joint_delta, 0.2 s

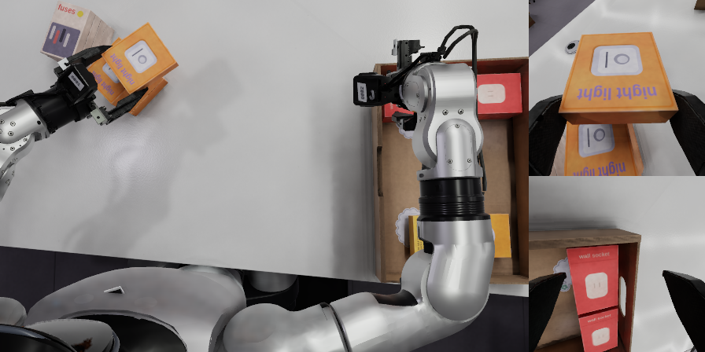R joints -36 -74 31 15 -5 -1 72, 316 -297 109, 31 11 -94, 95 2 32, 75. L joints -25 50 -23 -20 -33 40 -26, 339 80 134, 59 -64 -50, -80 -56 -22, 66. Camera 147 -198 740, 7 13 -99, 1 -99 -13

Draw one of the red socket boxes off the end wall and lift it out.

R533488486603519380472501 L589526611540411483472484
